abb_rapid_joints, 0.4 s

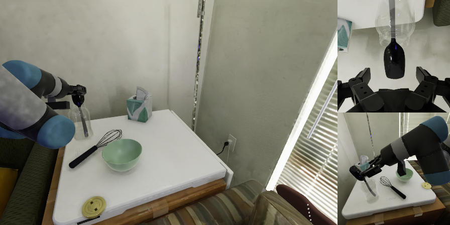R joints -173 -51 112 -208 -63 158, 658 335 235, 68 55 -49, -66 75 -7, 80. Camera 323 -347 492, 76 47 -45, 54 -84 5
MoveAbsJ [-172.7,-50.6,112.0,-208.1,-62.6,158.1], vmax, fine, tool0;
g_MoveTo 80.2;

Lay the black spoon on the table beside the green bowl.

MoveAbsJ [-171.5,-47.6,106.4,-203.1,-61.8,155.9], vmax, fine, tool0;
g_MoveTo 80.4;
